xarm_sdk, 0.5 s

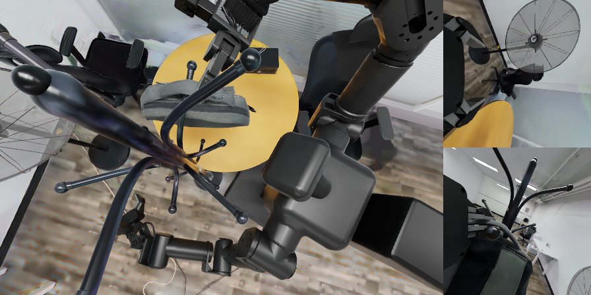R 364 -19 755, -11 98 -13, 45 -7 -89, 13. L 561 434 263, 88 -38 -28, -39 -92 1, 107. Camera 231 120 1115, 9 -15 -98, -85 -52 0
right.set_servo_cartesian([363.9, -19.1, 754.6, -98.5, -25.6, 10.2])
right.set_gripper_position(106)
left.set_servo_cartesian([561.4, 433.5, 262.5, 176.9, -73.9, -19.8])
left.set_gripper_position(850)

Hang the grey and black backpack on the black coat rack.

right.set_servo_cartesian([363.0, -12.8, 748.8, -95.9, -24.8, 9.1])
right.set_gripper_position(0)
